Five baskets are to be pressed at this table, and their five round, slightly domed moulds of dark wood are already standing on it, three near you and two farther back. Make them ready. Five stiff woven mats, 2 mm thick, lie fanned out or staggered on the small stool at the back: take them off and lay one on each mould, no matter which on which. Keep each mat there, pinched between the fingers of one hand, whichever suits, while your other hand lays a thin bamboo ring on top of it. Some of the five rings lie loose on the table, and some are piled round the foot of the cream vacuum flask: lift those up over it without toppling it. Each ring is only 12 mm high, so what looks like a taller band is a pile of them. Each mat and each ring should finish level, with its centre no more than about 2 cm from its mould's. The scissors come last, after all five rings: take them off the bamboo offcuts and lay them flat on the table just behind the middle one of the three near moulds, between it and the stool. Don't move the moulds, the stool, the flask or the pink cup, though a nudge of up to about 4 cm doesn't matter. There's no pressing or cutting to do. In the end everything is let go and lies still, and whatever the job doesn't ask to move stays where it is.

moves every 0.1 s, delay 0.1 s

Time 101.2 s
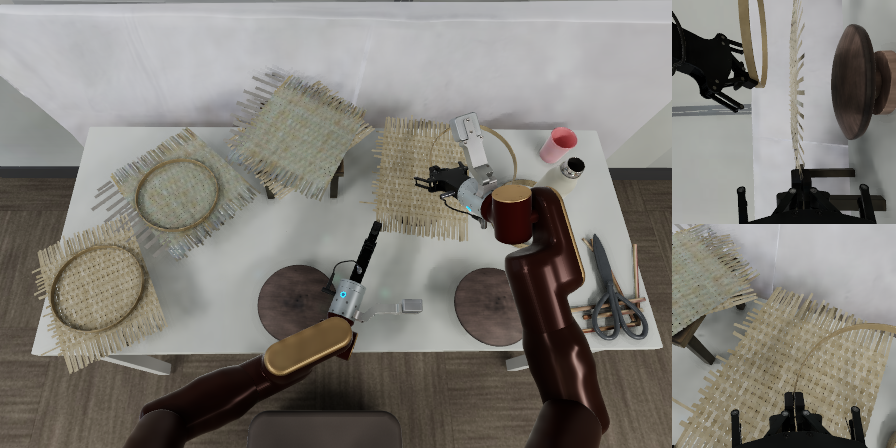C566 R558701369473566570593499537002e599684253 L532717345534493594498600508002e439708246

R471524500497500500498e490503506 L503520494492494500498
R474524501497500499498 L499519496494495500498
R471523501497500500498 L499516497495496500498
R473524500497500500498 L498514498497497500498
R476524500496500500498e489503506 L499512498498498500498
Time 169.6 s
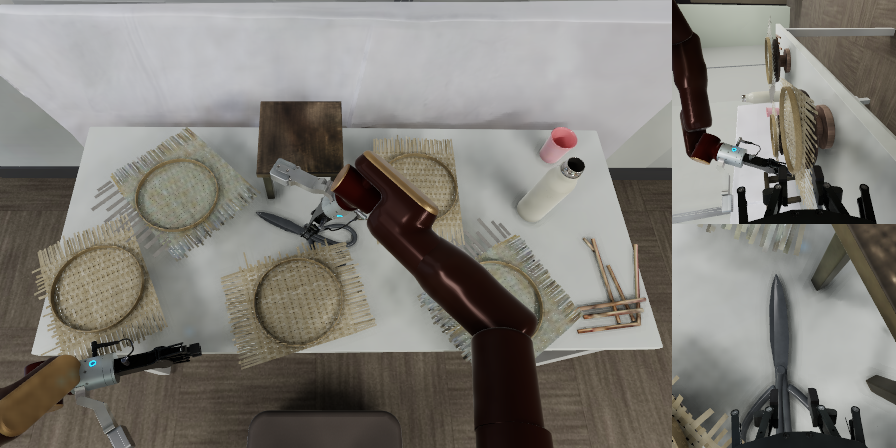C566 R495732353464591519543499590030e568662280 L443721279595518527483598495025e371647214

R523447494506503509500
R522450491506503509500
R518460490504503507500
R514468491503503506500
R506483495502501504500
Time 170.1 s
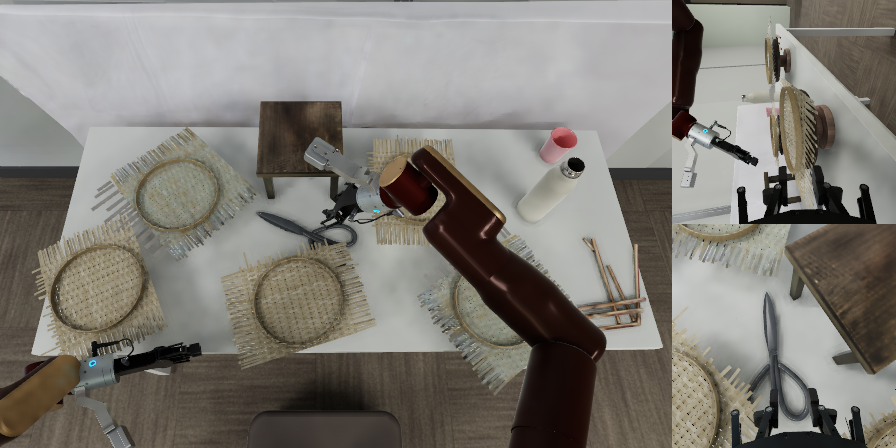C566 R506708350453583529549497587030e588660274 L443721279595518527483598495025e371647214

R503495498e507497497
hold
hold
hold
hold
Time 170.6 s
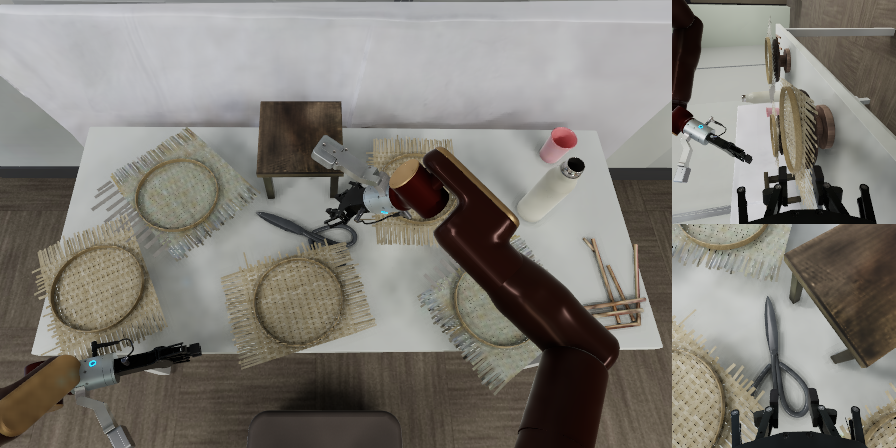C566 R507705349451582530549498587030e592660272 L443721279595518527483598495025e371647214

hold
hold
hold
hold
hold
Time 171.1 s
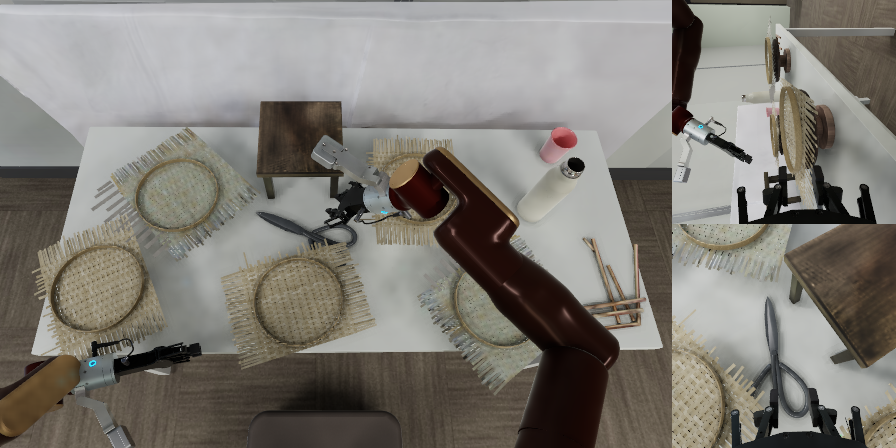C566 R507705350451582530549498587030e592660272 L443721279595518527483598495025e371647214

hold
hold
hold
hold
hold
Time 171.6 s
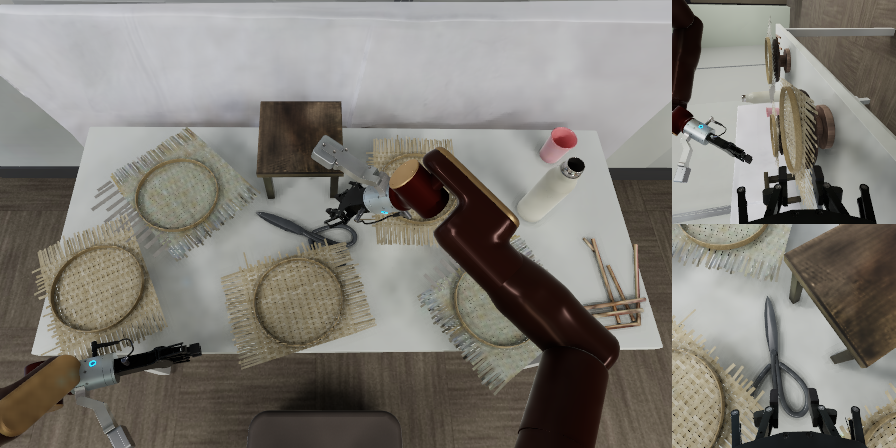C566 R507705350451582530549498587030e592660272 L443721279595518527483598495025e371647214

done
